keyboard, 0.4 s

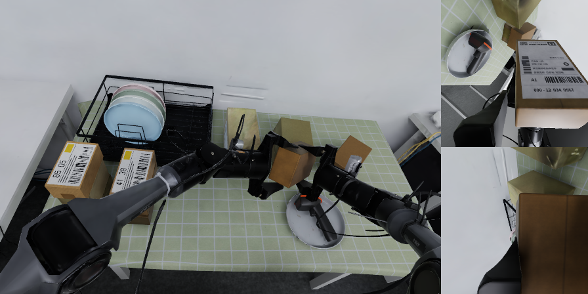R 260 538 382, -49 42 76, -15 82 -55, 78. L 207 507 346, 89 37 28, 17 -82 55, 99. Camera 765, 8 79 61, 99 -11 0

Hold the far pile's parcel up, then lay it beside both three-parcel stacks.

R> x40 L> d11 f5 w4
